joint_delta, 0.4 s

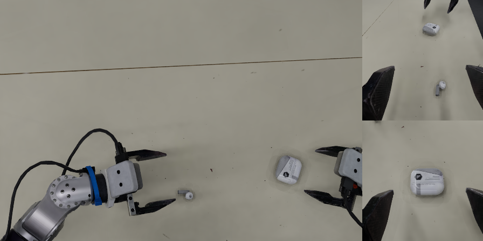R joints -29 -94 71 16 67 -34 57, 228 -241 64, 29 74 -60, 93 -38 -1, 74. L joints -17 64 -28 -27 -45 9 -42, 220 41 114, 17 -92 -34, -99 -16 -6, 74. Camera 81 17 940, 28 -1 -96, -4 -100 0

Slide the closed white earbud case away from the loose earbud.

done
